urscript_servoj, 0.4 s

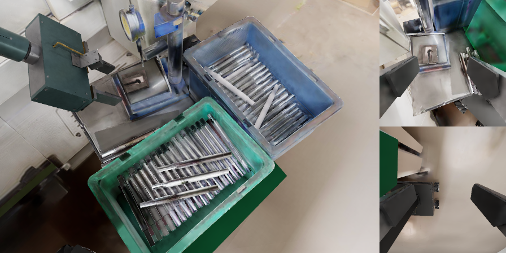R joints -70 73 100 -112 17 134 -5, 426 -415 173, -1 1 -100, 3 -100 -1, 80. L joints -97 -99 107 -110 -12 87 28, 534 217 122, 41 -45 -79, -73 -68 1, 69. Camera 289 -81 668, 39 19 -90, 46 -89 1
servoj([-1.2216, 1.2816, 1.7418, -1.9526, 0.2979, 2.3363, -0.0880]) # right
rq_move(0) # right
servoj([-1.6963, -1.7282, 1.8699, -1.9245, -0.2115, 1.5135, 0.4830]) # left
rq_move(36) # left

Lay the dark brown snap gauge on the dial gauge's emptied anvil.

halt
